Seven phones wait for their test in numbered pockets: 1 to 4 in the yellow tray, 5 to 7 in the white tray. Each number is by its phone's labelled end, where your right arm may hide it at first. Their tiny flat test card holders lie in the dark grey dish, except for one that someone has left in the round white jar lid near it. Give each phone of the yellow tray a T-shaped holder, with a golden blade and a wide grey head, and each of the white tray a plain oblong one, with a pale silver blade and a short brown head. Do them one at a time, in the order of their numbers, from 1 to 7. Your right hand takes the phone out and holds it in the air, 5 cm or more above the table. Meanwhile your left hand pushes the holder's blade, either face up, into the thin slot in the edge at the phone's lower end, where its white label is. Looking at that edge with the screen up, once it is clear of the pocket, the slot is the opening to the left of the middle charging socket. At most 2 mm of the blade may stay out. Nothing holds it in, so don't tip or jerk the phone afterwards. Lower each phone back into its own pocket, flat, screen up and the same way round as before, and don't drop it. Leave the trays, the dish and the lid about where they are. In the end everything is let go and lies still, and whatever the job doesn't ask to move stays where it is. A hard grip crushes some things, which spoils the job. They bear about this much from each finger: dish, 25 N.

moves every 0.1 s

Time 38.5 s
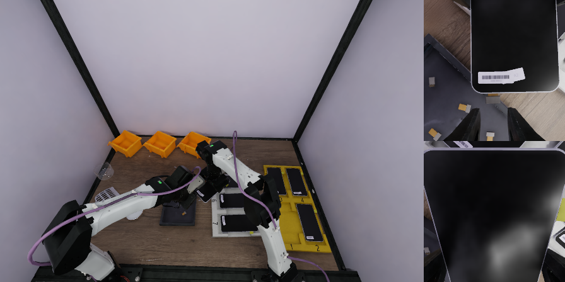C547 R505690355504600493563492423076 L483689345535588531565501424022

hold
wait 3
L499500499
L498500498
L497500497
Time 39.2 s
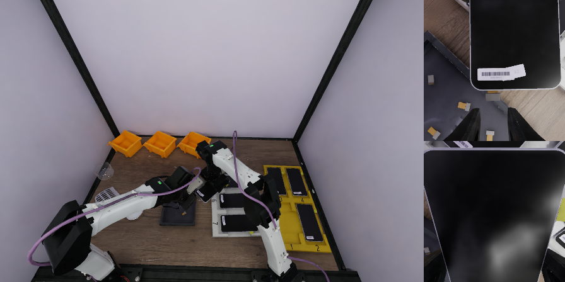C547 R505690355504600493563492423076 L482689344534589531565501424022

L496499496
L497500497500500499478
L498502498500500499478
L500503501500500499488
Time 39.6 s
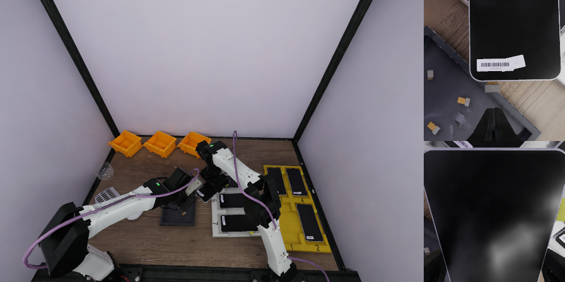C547 R505690355504600493563492423076 L481689343534589531565501424000

L502504503
L505503505
L506504506
L506505506
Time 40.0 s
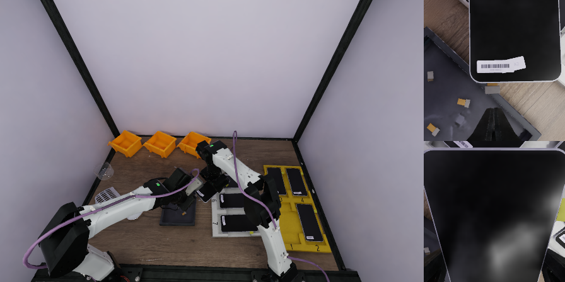C547 R505690355504600493563492423076 L481689344535588532565501424000

L505506506
L505506505
L504506505
L504504505
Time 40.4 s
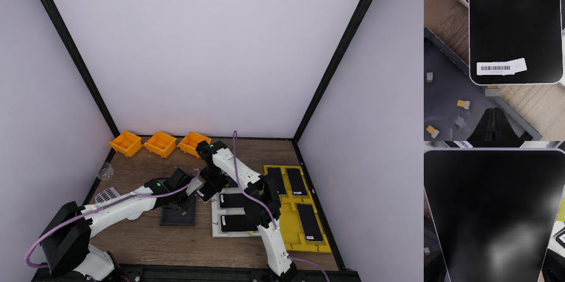C547 R505690355504600493563492423076 L481690344535588531565501424000

L504504504
L504504504
L504503504
L503500504
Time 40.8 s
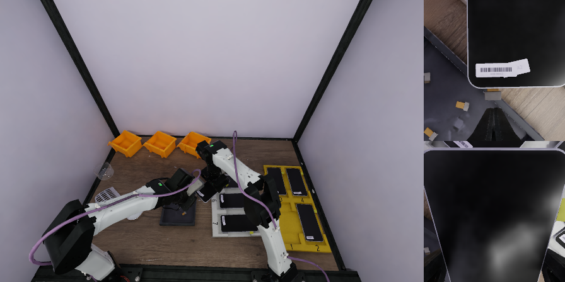C547 R505690355504600493563492423076 L482692344534589531565501424000

L503497503
L503495503
L502495502
L502495502
L502496502
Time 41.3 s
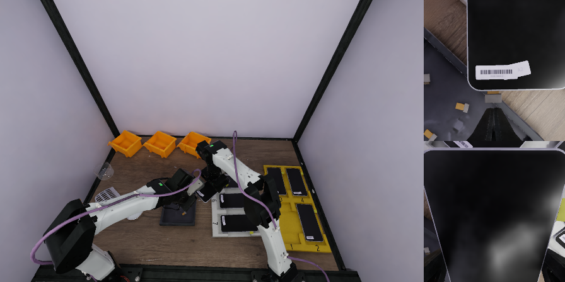C547 R505690355504600493563492423076 L482692345534589531565501424000

L502496502
L501498501
hold
hold
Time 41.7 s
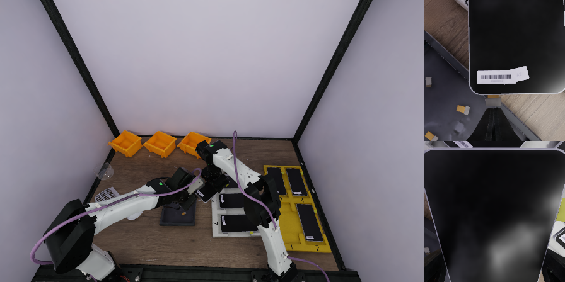C547 R505690355504600493563492423076 L483691345535588531565501424000

hold
R498500498500499500490
R495500497
R494500496
R493500496500498500490
R493500495
R494500497
R495500497
R495500497
R495500497
R495500497
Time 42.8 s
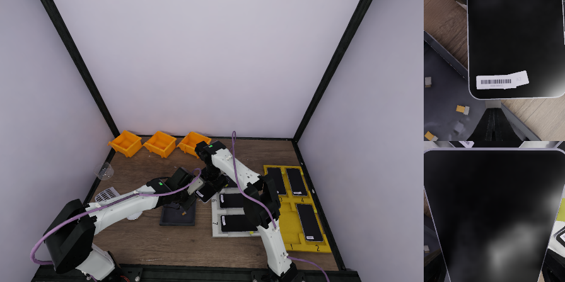C547 R504690354504600493564492424076 L483691345535588531565501424000

R495500497
R496500497
R497500498
R498500499
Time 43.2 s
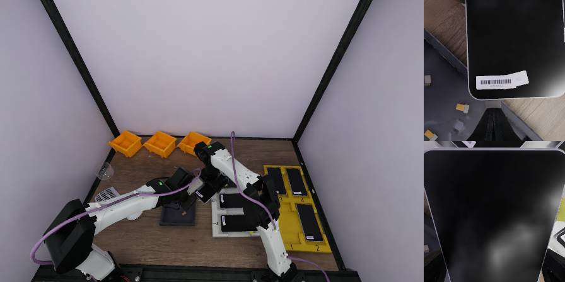C547 R504690354505600494565492424076 L482691345535589531565501424000

R498500499
R498500499
R498500499
R498500499
R498500499
R498500499
R498500499
R498500499
R498500499
R498500499
R498500499
hold
hold
hold
hold
hold
L501499500501501500507
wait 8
R510501496500497500490 L497500498500492500500
R521502493500494500490 L494501496500484499500
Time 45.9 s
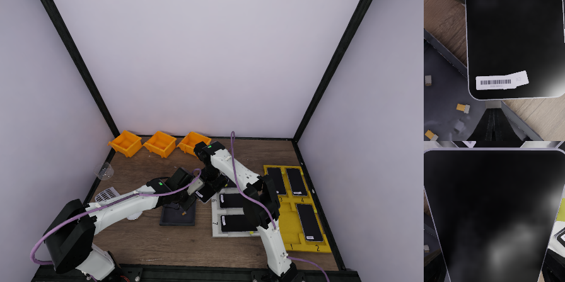C547 R504690354505600494565492424076 L482691345535589531565501424000

R535504488500491500490 L492501496499479499500
R550499486502488498490 L492498497500476498500
R559493488504487496490 L489494504502475499500
R564492491505486495490 L484496507502473500522
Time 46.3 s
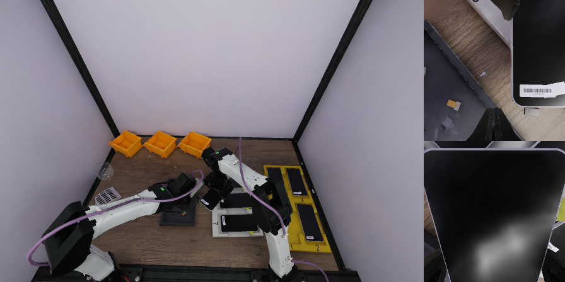C547 R511693347501599489572492431076 L483691344533587537577499436003

R565495497507486494490 L481503501498474502522
R567500500508486494490 L479509496496475503517
R568502500508486493490 L480511494495476503500
R568502498508486492490 L480513494494476504500
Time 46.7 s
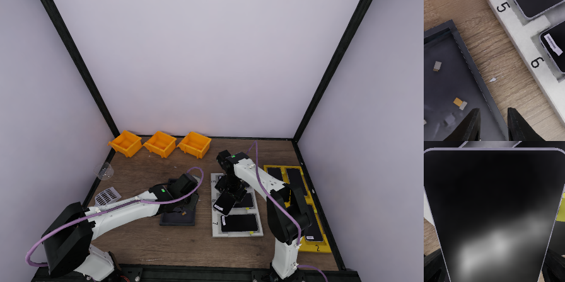C547 R525693342500599490580494440076 L482690345528585544588497452022

R567501497509486492490 L480514495494476504500
R567501497509485492490 L480516497494476505500
R568502496508485491490 L480518498494476506500
R568503496508485491490 L481518499493476506500
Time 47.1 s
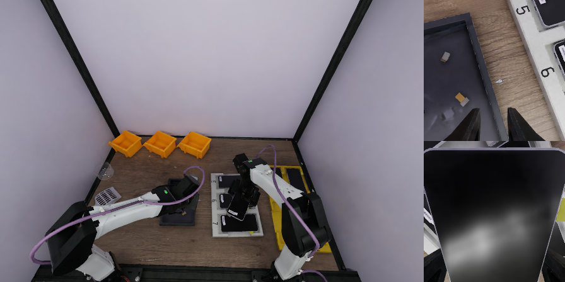C547 R537694339500600493586497448076 L480692346522585547594494467022

R568505494507485490490 L481515500494476506500
R569506492506485490490 L483511501495476505500
R569505491506485489490 L483509502495476505500
R569505490506485489490 L483509501495476505500
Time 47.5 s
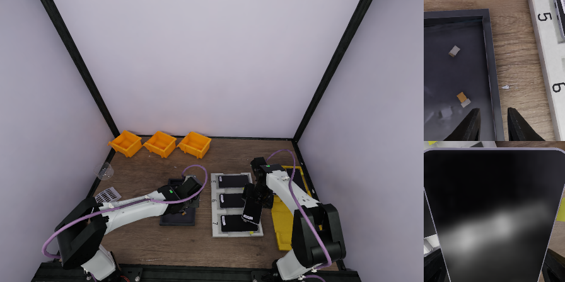C547 R554695336500600497591499459076 L479696348514586549599492487022

R568506488505484489490 L482510501495476506500
R567507487505484489490 L481510499494476506500
R567507486504484489490 L481510499494476507500
R566508485503484489490 L480510498494476507500
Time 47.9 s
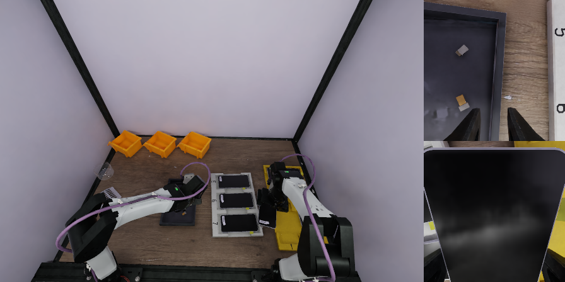C547 R569696333501600501595500470076 L479698350507587549599489505022

R563507484503484489490 L479510498495476508500
R558509484502484490490 L478511496494476508500
R552511484502485490490 L478510495494476508500
R546511486501487490490 L478509494495477508500
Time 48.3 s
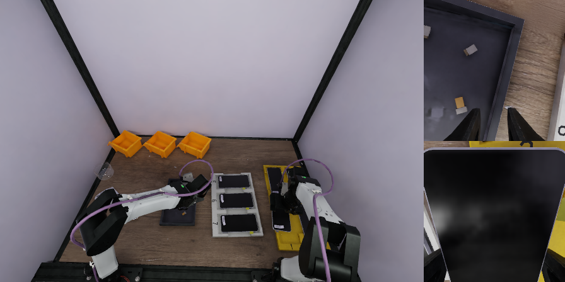C547 R581698330502600505598499481076 L478700351500588547596488524022

R536509488500490491490 L479507493495482508500
R528512490500493491490 L478509492495485510500
R522515491499496491490 L478510492494488511500
R520518489498498492490 L479510492494490512500
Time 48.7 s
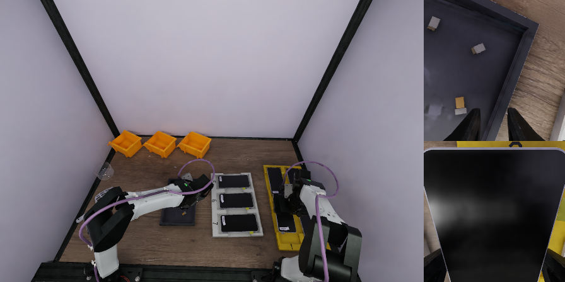C547 R585700330502600507599499489076 L478702352495589545593488534022

R520518489498500492490 L479510492494491512500
R521518490498501492490 L478508492495491512500
R521518490497502492490 L479508492495493512500
R520518490497502492490 L478509491495494512500
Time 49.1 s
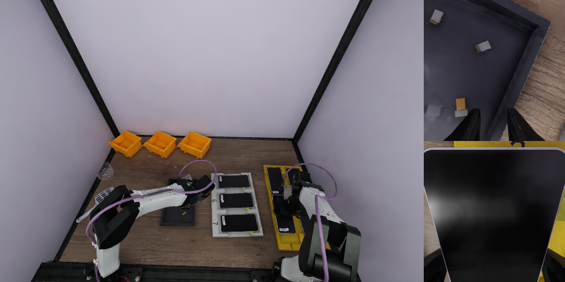C547 R585702330502600508600499490076 L477705352492590544592490538022

R520518489497502492490 L479509490494496513500
R519516488497502492490 L479507491495496512500
R519513488496502493490 L479504491495496512500
R519511489496503493490 L480502491496496511500
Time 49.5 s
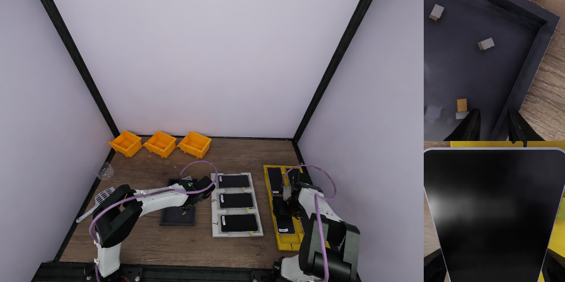C547 R585704330502600508600499490076 L477707351490590542592491539022

R520510489496503493490 L480501491496496511500
R520509489496503492490 L480501492496496511500
R520508489497503492490 L480501492496496511500
R518508489496502492490 L481501491496497510500
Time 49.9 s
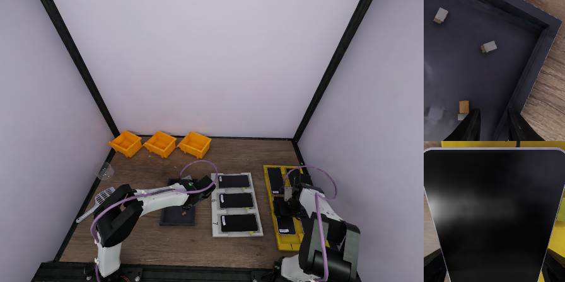C547 R586705330502600509599499489076 L476706352488590543591493540022

R514506490496501493490 L482502490496498509500
R510503494497500494490 L485502490495499508500
R507501497499500496490 L488502491496500506500
R504500498 L492502493496500504500
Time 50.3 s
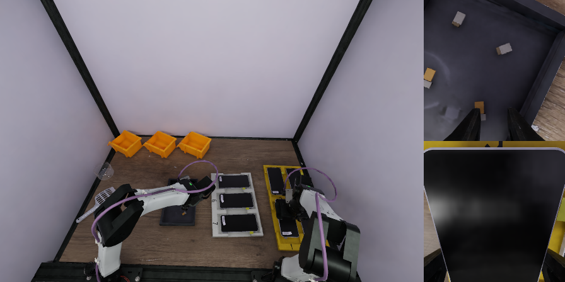C547 R589706328508600506599493489076 L473706350482590541591499542022

R502500499 L495501495497500502500
L498501497
hold
hold
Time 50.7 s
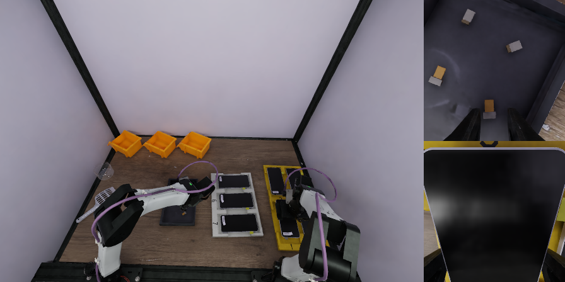C547 R590707327509599505599492489076 L471707349480590539591502542022

L502500501
L503500501
L502500500
L503500500
L502501500
L502501500
L502501500
L502500500
hold
R499501500499500500490
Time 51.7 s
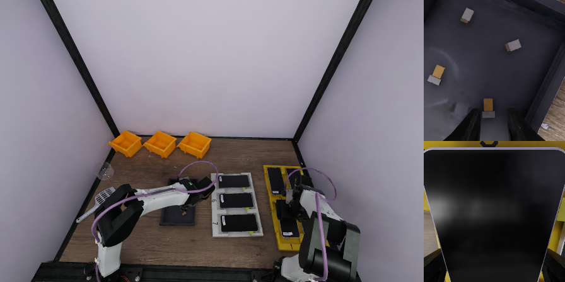C547 R590707327509599505599492489076 L472707349480590538591502542022

R498504499
R498506498497500501490
R498509497496500502490
R497510496495500502490
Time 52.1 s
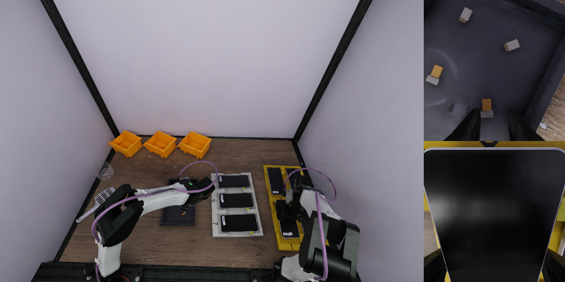C547 R590707327508600504599492489076 L472707349481590539591501542022

R497511496495500502490
R497510496495500502490
R497510496495500502490
R497510496495500502490
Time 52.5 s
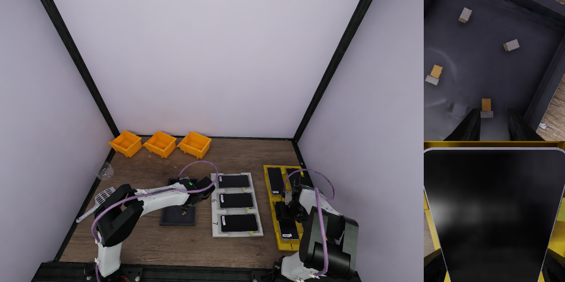C547 R589710326507600500599493489076 L472707349481590539591501542022

R497509496496500502490
R498507497497500501490
R498506498497500501490
R498506498
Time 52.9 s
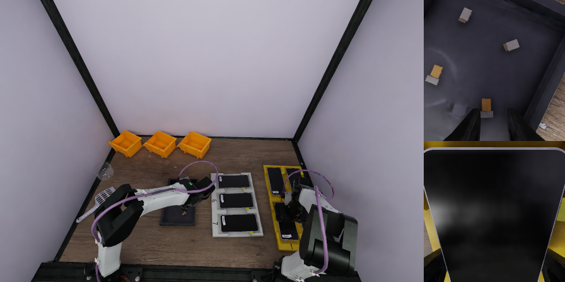C547 R589711326506600499599494489076 L472707349481590539591501542022

R498506498497500501490
R498504498
R498503499
R498503499
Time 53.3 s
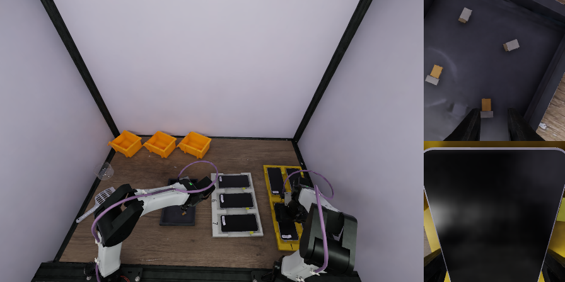C547 R589711325506600498599494489076 L472707349481590539591501542022

R498503499
R499502499
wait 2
R499501499 L500502498
R499500499 L500504497499501501500
R499500499499500500514 L500505496
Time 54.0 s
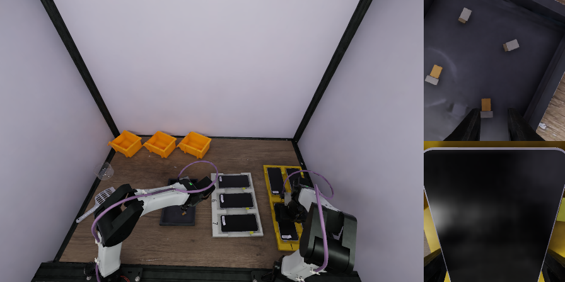C547 R589711325506600497599494489076 L472707349481590539591501542022

R499500499499500500513 L499507495498501502500
R499487499499500501512 L498509495498501502500
R499474500 L498510495498501503500
R508465501 L498511495498501503500
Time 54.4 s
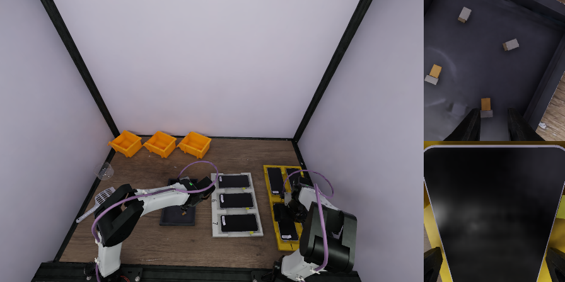C547 R589710325505600496599495489088 L472707349481590539591502542022

R516460502502500499500 L497512495497501503500
R529469500503500498500 L497511495498501503500
R538480496 L497510496498500503500
R542488496502498498500 L497509496498500503500
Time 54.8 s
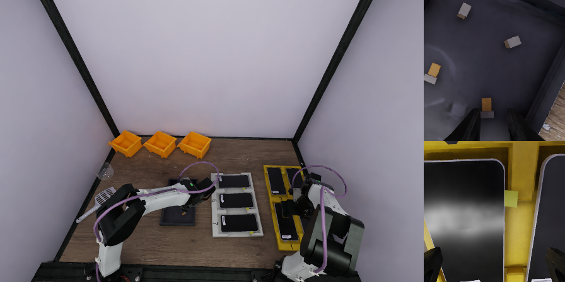C547 R598703326506600498599494485088 L472708349480590538591503542022

R543493498501496498500 L497509496498500503500
R540496501501495498500 L497508496498501502500
R536496501501495498500 L498507496
R527495501502495498500 L498506496
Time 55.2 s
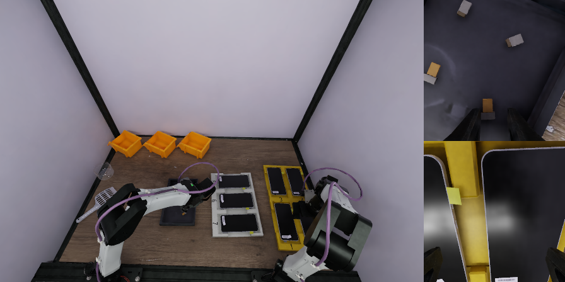C547 R609703325506600498599494486088 L472709349479590537591504542022

R521499502502496498500 L498506496
R516502503502496498500 L497507496
R515505504502497498500 L497507495
R515505505502498498500 L497507496
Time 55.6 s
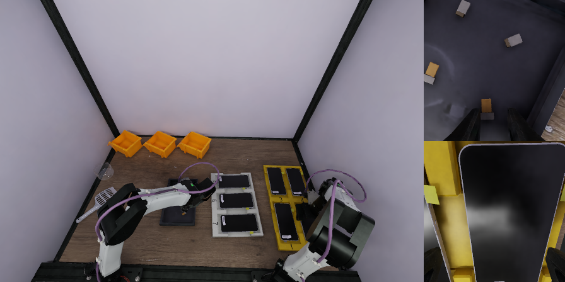C547 R612706324506600497599494488088 L472709349479590538591503542022

R514503505503498498500 L497507495498500503500
R511503505503498498500 L497506496498500503500
R509503505503499498500 L497505497
R507504504502499498500 L497501498
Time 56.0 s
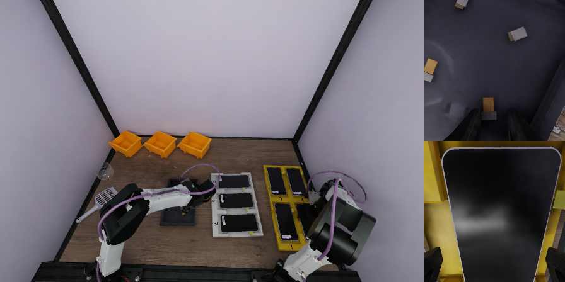C547 R614708325506600498599493488088 L472711348478590537591505541022

R505503502 L497501498
R504502501 L497502498
R503500500 L497502498
R502499499 L497502498
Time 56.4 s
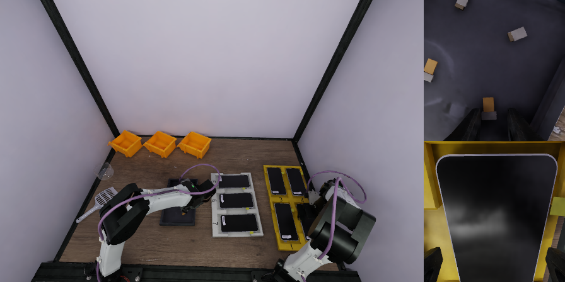C547 R615708325507600499599493488088 L472711348478590537591505541022

R502499498 L497502498
R502499498 L497502498
R502499499 L497502498
R501499499 L497502498
L497502498
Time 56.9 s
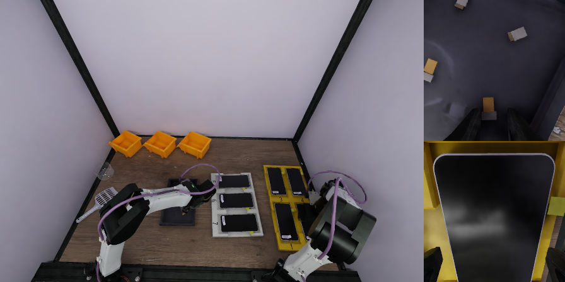C547 R615708325507600499599493489088 L472711348478590537591505541022

L497502499
L497501499
L498501498
L497501499
L498501499
L498501499
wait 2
L499498500
L500496501500500499500
L500491502501500498500
L501487502502500497500
L500487501503499497500
L499487500503498497500
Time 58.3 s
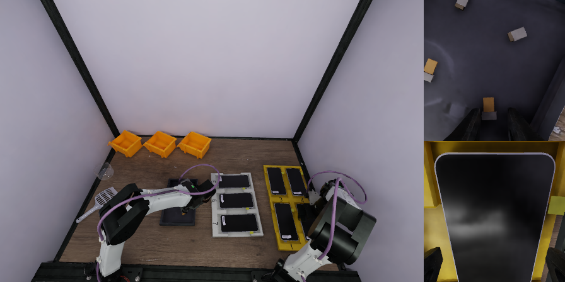C547 R615708325507600499599493489088 L472711348479590537591505541022

L498487500503498498500
L498487501502498498500
L499487501
L499487502
L499487501
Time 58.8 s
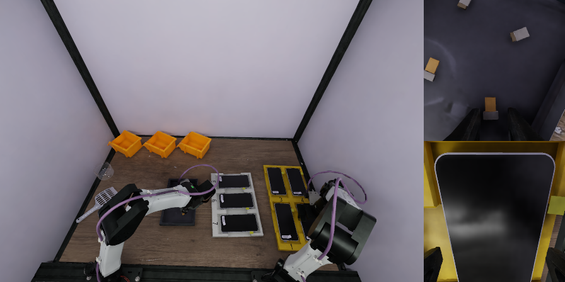C547 R615708325507600499599493489088 L472711348479590537591504542022

L499487501
L500487502
L503488503503500498500
L506490505503500497500
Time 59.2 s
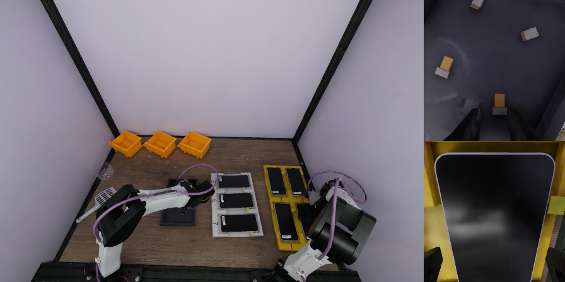C547 R615708325507600499599493489088 L470709346477590536590506542022

L506493505503500497500
L504497505502500498500
L504498505
L505498505
L505498504
L505498504
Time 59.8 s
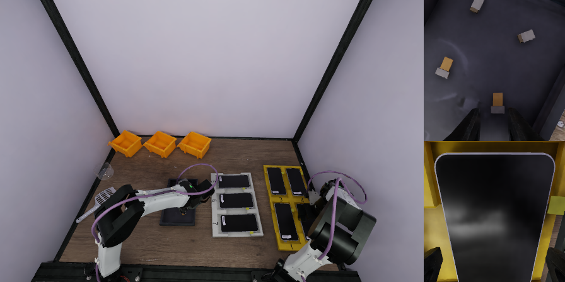C547 R615708325507600499599493489088 L470708347478590537590505543022

L504498504
L504498504
L503498503
L503498502
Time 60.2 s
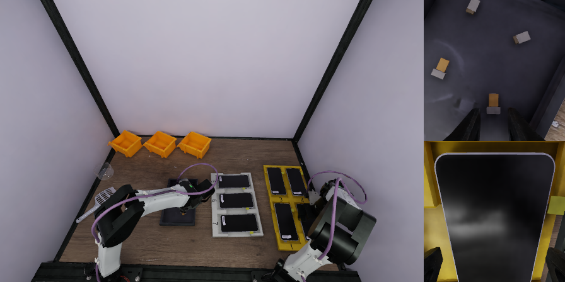C547 R615708325507600499599493489088 L471708347479590538590503543022

L502499502
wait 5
L498502500
L498503500
L498505501499499501500
L497506501
L497507500
L497509500498499502500
L496510499498499502500
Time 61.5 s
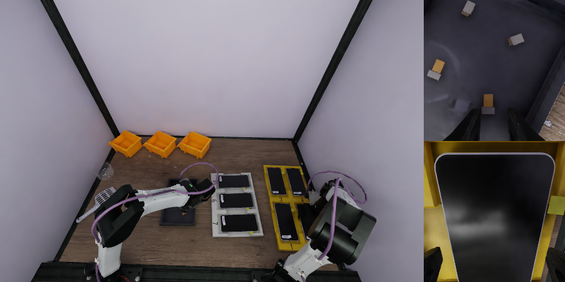C547 R615708325507600499599493489088 L472708348480590538590502543022

L496511499498499503500
L496511499498499503500
L496511498498499503500
L496510499498500503500
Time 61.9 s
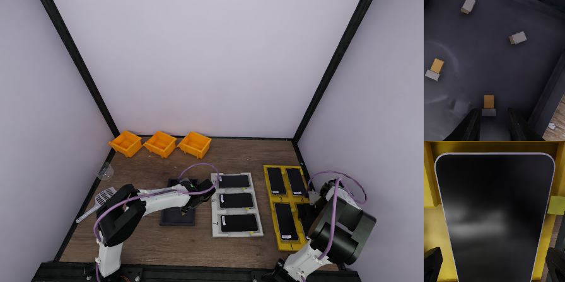C547 R615708325507600499599493489088 L472709348479590538590503543022

L496509499498500502500
L496509499498500502500
L496509499498499502500
L496509498498500503500
L496510498498500503500
L496509498498500502500
L496509498498500502500
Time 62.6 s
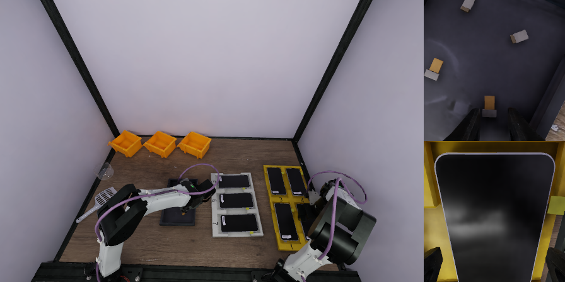C547 R615708325507600499599493489088 L472710348478590537590504543022

L496508499
L497506499
L497504499
L498502499
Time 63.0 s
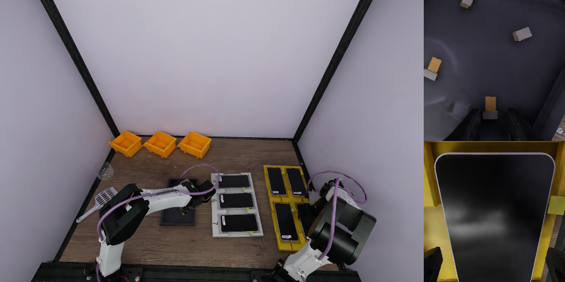C547 R615708325507600499599493489088 L471711348478590537590505542022

L497502499
L498502499
L498502499
L498502499
L498502499
L498502499
L498502499
L498502499
L498502499
L498502499
L498502499
L498502499
L498502499
R501501499 L498501499499499501495
L498501499499499501495
R501503499 L498501498499499501494
R501504499499500501500 L497501498499499501494
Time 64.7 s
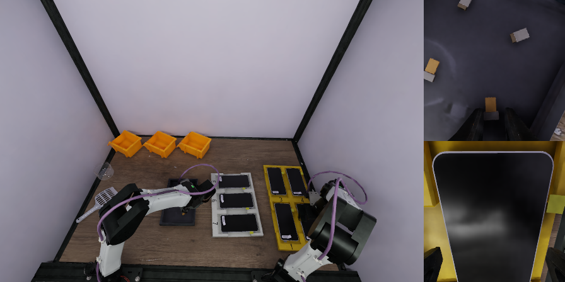C547 R615708325507600499599493489088 L472711348478590537590504542016

R500507499498500502500 L497501498499499501495
R500509500497499502500 L498501497499500501495
R500510500497499503500 L498501497499500501495
R500511501497499503500 L498501497499500501495
